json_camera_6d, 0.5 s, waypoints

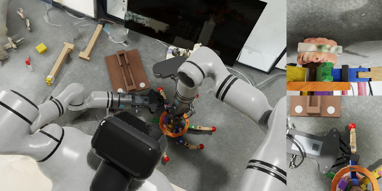R 114 62 885, 0 37 93, 95 -30 12, 24. L 87 24 973, 96 4 26, -7 -92 39, 0. Camera 1013, 0 -38 -93
{"right": {"position": [0.114, 0.062, 0.885], "rotation": [-0.320, -0.881, 0.348, 0.948, -0.296, 0.121], "gripper": 0.024}, "left": {"position": [0.087, 0.024, 0.973], "rotation": [-0.257, 0.391, 0.884, -0.067, -0.919, 0.388], "gripper": 0.000}}

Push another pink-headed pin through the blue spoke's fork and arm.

{"right": {"position": [0.114, 0.063, 0.884], "rotation": [-0.323, -0.879, 0.351, 0.946, -0.300, 0.121], "gripper": 0.000}, "left": {"position": [0.088, 0.024, 0.973], "rotation": [-0.257, 0.388, 0.885, -0.067, -0.921, 0.384], "gripper": 0.000}}
